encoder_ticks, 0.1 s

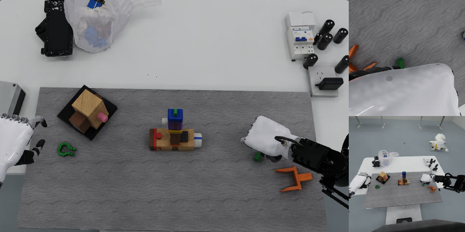R joints 66 -47 -14 83 -117 -5 8, 405 -207 80, -17 17 -97, 58 82 4, 24, tips -56 114 185, -63 163 203, -63 120 151, -83 124 141, -103 129 132. L joints -22 64 -19 -97 111 43 14, 400 313 198, 40 -49 -77, 82 -17 54, 29, tips 36 113 188, 39 179 198, 43 127 147, 64 131 139, 85 135 132. Camera 150 3 977, 36 1 -93, 2 -100 0
2800,1511,1889,2988,717,1990,2134,24,-56,114,185,-63,163,203,-63,120,151,-83,124,141,-103,129,132,1793,2779,1834,943,3308,2536,2206,29,36,113,188,39,179,198,43,127,147,64,131,139,85,135,132

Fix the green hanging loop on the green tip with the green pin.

2809,1504,1879,2988,689,1988,2144,23,-56,114,185,-63,163,203,-63,120,151,-83,124,141,-103,129,132,1793,2779,1834,943,3308,2536,2206,34,36,113,188,39,178,198,43,127,147,64,131,139,85,135,132
